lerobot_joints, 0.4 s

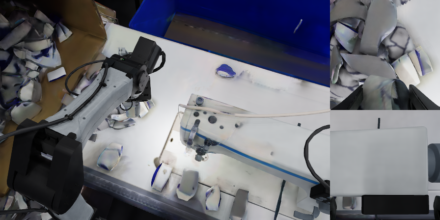R joints -13 77 98 -85 -6 -12, 273 -275 309, 47 0 -89, 1 -100 0, 98. L joints -3 98 75 -51 -19 -28, 373 263 115, 27 31 -91, 47 -87 -16, 44. Camera 46 27 812, 40 15 -90, 36 -93 0
{"right_j1.pos": -13.4, "right_j2.pos": 76.7, "right_j3.pos": 98.4, "right_j4.pos": -84.5, "right_j5.pos": -6.4, "right_j6.pos": -12.2, "right_grip.pos": 100, "left_j1.pos": -3.4, "left_j2.pos": 98.4, "left_j3.pos": 75.4, "left_j4.pos": -51.4, "left_j5.pos": -18.9, "left_j6.pos": -27.6, "left_grip.pos": 45}

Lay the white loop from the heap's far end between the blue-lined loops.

{"right_j1.pos": -13.4, "right_j2.pos": 76.7, "right_j3.pos": 98.4, "right_j4.pos": -84.5, "right_j5.pos": -6.4, "right_j6.pos": -12.2, "right_grip.pos": 100, "left_j1.pos": -8.6, "left_j2.pos": 85.2, "left_j3.pos": 61.2, "left_j4.pos": -48.9, "left_j5.pos": -15.3, "left_j6.pos": -18.1, "left_grip.pos": 41}
